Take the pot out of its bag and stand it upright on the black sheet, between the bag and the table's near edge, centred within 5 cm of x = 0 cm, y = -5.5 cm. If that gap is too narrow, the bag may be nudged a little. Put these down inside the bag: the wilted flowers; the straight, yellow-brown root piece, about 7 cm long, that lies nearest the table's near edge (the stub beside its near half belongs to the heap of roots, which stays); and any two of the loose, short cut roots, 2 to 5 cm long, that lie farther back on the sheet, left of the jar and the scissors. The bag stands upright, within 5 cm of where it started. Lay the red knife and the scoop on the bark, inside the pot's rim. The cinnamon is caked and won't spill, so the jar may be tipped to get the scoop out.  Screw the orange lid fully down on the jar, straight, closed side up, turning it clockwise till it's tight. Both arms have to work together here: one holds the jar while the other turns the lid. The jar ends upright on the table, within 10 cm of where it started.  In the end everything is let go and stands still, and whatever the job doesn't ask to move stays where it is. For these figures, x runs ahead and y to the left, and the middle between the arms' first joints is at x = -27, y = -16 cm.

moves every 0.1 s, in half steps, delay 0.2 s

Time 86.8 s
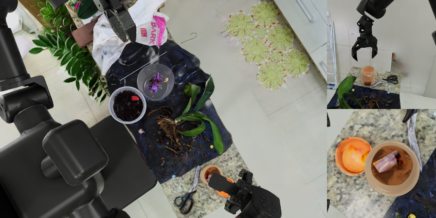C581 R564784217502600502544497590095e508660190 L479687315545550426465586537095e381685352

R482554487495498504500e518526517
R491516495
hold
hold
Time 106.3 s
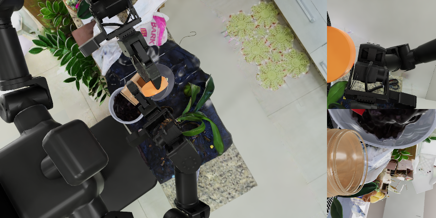C581 R468761312448542575462411524078e513763188 L493704292545550426465586537074e388683352

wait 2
R498498503502498497490e506494501
R492498507509496484490e518478501
R485500510519492471490e533456498
R479502504524484461490e542438494
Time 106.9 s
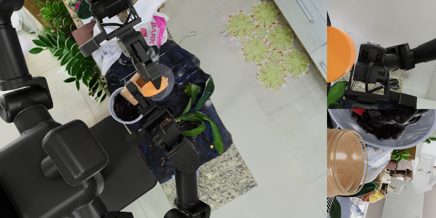C581 R467761313449542575459411522078e514761188 L493704292545550426465586537074e388683352

R480508495526478458490e546426492
R481510485526476458490e542422487
R486516476523476460490e535428483
R492514474516478468490e525440484
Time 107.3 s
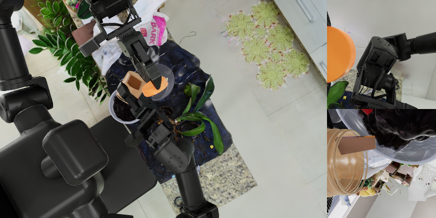C581 R462761314450540577436423499078e521750187 L493704292545550426465586537074e388683352

R498510483508488482490e515462490
R502504492502496492490e506484494
hold
hold
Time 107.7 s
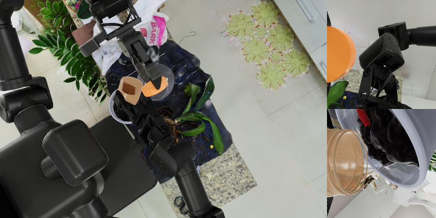C581 R460764309448542575424437483078e526740184 L493704292545550426465586537074e388683352

hold
hold
R505492507502502501490e499502502
R509476524503510506490e497508505
R516456544506520513490e493518512
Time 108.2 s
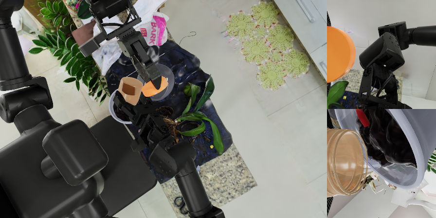C581 R461763309449542575424438483078e526740184 L493704292545550426465586537074e388683352

R525438558509528521490e490528517
R539426566507536527490e487536523
R555422566504542534490e482542527
R569426560500546544490e477548528
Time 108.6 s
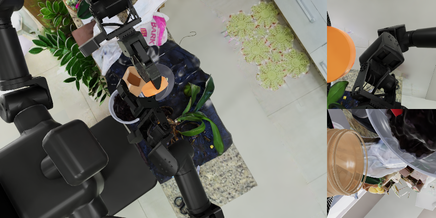C581 R467753319459534585428430493078e525743187 L493704292545550426465586537074e388683352

R583442547495548550490e473552528
R592466532486548557490e468554528
R591492517481546563490e464556528
R582520501475542569490e460556526
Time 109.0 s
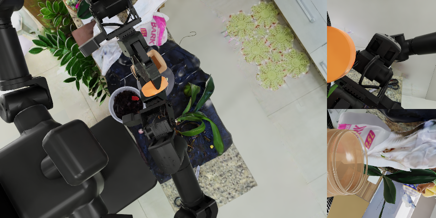C581 R485740331482528595456412517078e520752192 L493704292545550426465586537074e388683352

R566544485471536571490e458554522
R545560473468530572490e456550521
R520568465467524571490e457546519
R498564462470516566490e458542517
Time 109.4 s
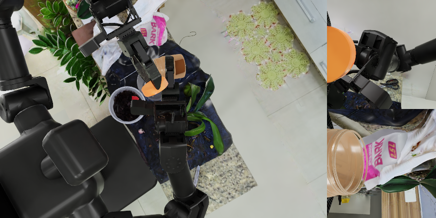C581 R502745329494542591510410542078e513762197 L493704292545550426465586537074e388683352

R481554464476510558490e461536512
R477544468480506551490e467530509
R475532474485502538490e475520507
R486518485493502521490e484512504
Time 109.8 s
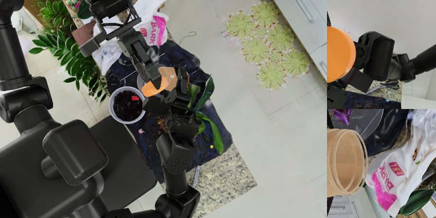C581 R502758321482556581551435556078e506769199 L493704292545550426465586537074e388683352

R491508495497500510490e491506504
R494502499
R497500501
hold
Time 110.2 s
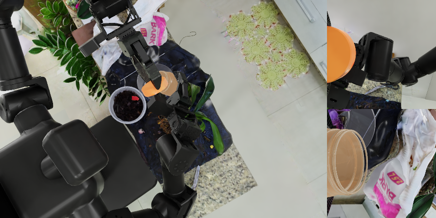C581 R500761318475557578560446559078e503772200 L493704292545550426465586537074e388682352

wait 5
L502500501497498501490e498498499
L504500505492490507490e489494496
L510502510482480515490e476490493
L513504521475470520490e466488490
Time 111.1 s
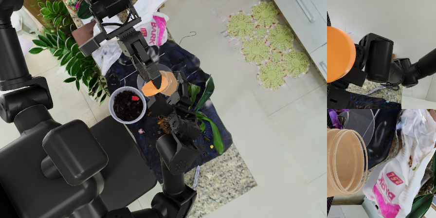C581 R499761319475557578560446559078e502772200 L494704292546549426463586535074e387682351

L514512536469462526490e457486487
L513520546467458530490e451488486
L511532557464454530490e449492485
L505540560462454531490e449496485
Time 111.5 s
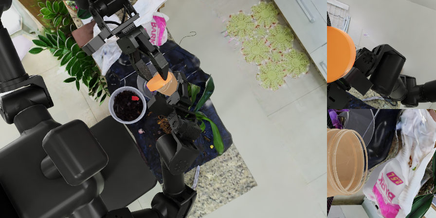C581 R499761319475557578560446559078e502772200 L497705297556543429444583507074e380680349

L496546560464458530490e451498486
L489544551469464526490e457502487
L488536537477472519490e465504489
L493524521487484511490e479502493
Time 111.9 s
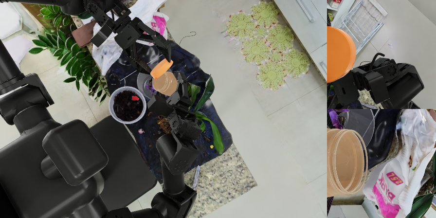C581 R499761319475557578560446559078e502772200 L499713309568539438432565467074e371679347

L496510507494494503490e492500498
L499504502
hold
hold
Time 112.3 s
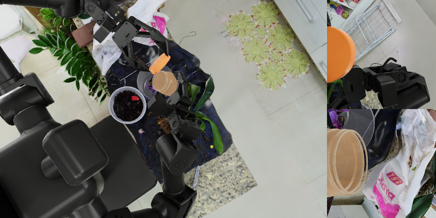C581 R499761319475557578560446559078e502772200 L497717314571539441432557454074e367679346

hold
L502502492501498503490e501488494
L512512475507492508490e508458477
L518534457515484513490e519424455
L512562451524476518490e525402431
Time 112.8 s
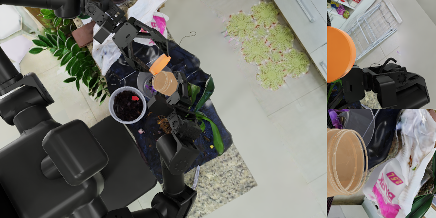C581 R499761319475557578560446559078e502772200 L498717313572540443432556453074e368676344

L494590467532470525490e528396410
L472606493540468527490e531402398
L457604519542470524490e528420398
L450584531537474519490e523442412
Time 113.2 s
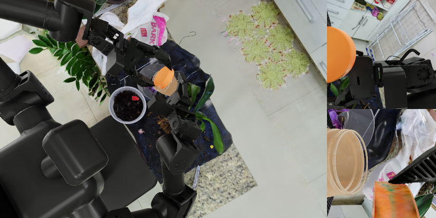C581 R499761319475557578560446559078e502772200 L500731307575558467434556449074e372659330

L461552528525484512490e512466442
L482520511511496504490e505486475
L495504504
hold
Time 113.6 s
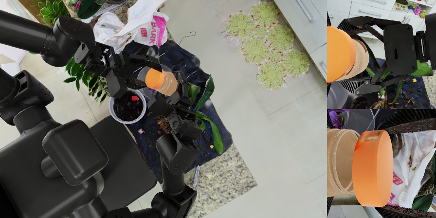C581 R499761319475557578560446559078e502772200 L492745311571570492436559452074e377648315

hold
hold
L512514500e524498507
L535542495e569500521
L539552492e582502526
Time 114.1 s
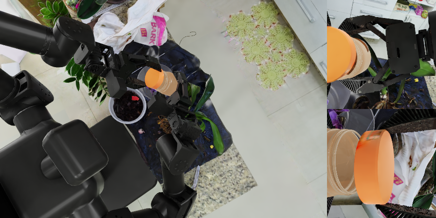C581 R499761319475557578560446559078e502772200 L492746312571570493436560452074e378648315

L518536492e548504516
R496498500 L507512499
L502502501
hold
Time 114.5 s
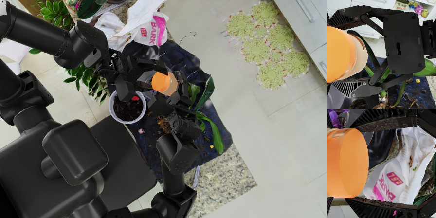C581 R499761319474557578560446559078e502772200 L498752311571570493436560452074e388648318

hold
L501500503529530498490
L499500502560560495490
L499502502559556494490
R499498502 L499500502546544496490
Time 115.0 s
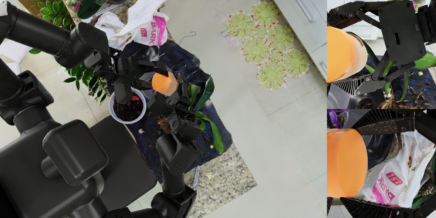C581 R499761319474557578560446559078e503772200 L498752311570571492430567473074e389647317

Re516488496 L499500502541540496490
R499496502e517486494 L499500502530528496490
R503498499 L500500500541542496490e500498496
R498496499 L497502501563564494490e503496490
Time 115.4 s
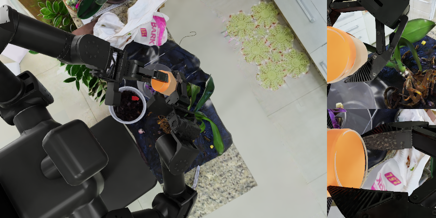C581 R498761319474557578560446559078e503771200 L498752311571570493432570521074e391645313

L497500501539538497490
L497502501509506500490
hold
hold
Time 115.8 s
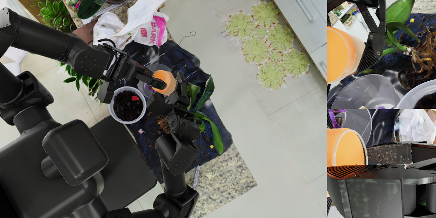C581 R498760319474557578560446559078e504770200 L498752311571570493446560559074e391645311

hold
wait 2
L499502502533534498508
L499500502566566494500
L498500503576574492500e510490474
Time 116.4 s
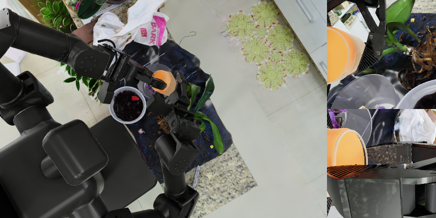C581 R498760319474557578560446559078e505770200 L498752311571570493449557564074e392644310

L496502502576574492500e505494482
L498502503573572493500
L495504504575572494500
R498504499 L495502504543540497508e506498490
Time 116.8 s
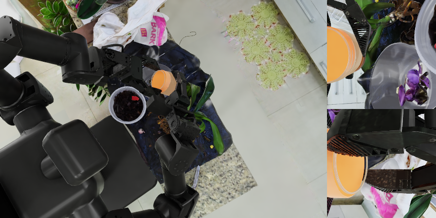C581 R499760319475557578560446559078e505770199 L498752310571570493500511599075e394642304

R498504499 L498500503509508500500e491502516
hold
hold
hold
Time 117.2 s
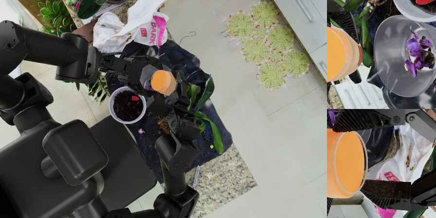C581 R498760319474557578560446559078e505770200 L497753311570571493524485596075e397642301

hold
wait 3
L502498501500500500520
L502498501500500500520
L500500500500500500516e485506526
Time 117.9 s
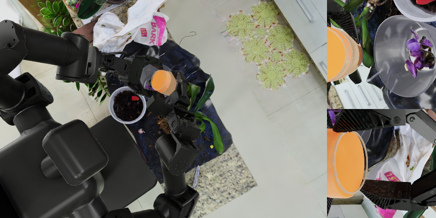C581 R499760319474557578560446559078e505770199 L498753311570571493524485596076e396642301

L497502498500500500507e485506526
L499500493
L498502496
L497504498
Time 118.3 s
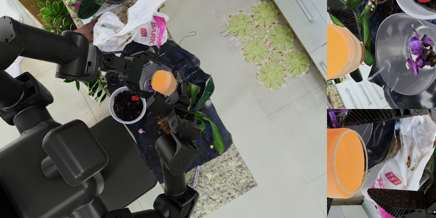C581 R499760319474557578560446559078e505770199 L498752311571570494524485596095e395642304

hold
hold
L495496501e488500500
L482478508e467496486
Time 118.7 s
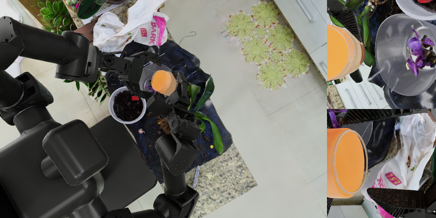C581 R499760319474557578560446559078e505770199 L498752311571571493524485596095e394642303

L466452515504502500500e435492465
L451432521e407494449
L441420519e390504439
L434418515e383514435
